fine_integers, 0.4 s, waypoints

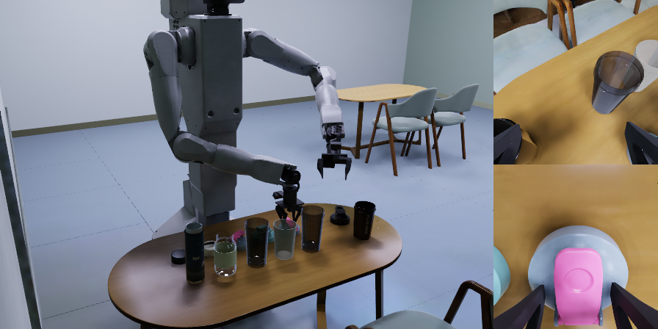R 412 165 45, -1 0 -100, 1 100 0, 55. L 513 306 259, 67 -47 -58, -58 -82 0, 88. Base. Head 0 64. Camera 1854 -800 932, -83 44 -34, 47 88 0
41151,16453,4520,-123,-31324,77,5492,51261,30582,25913,24476,-7790,12718,8848,0,0,0,0,11247

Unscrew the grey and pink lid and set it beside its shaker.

40986,16576,6638,-119,-31340,49,5645,51257,30589,25830,24534,-7758,12681,9000,5,0,0,0,11264
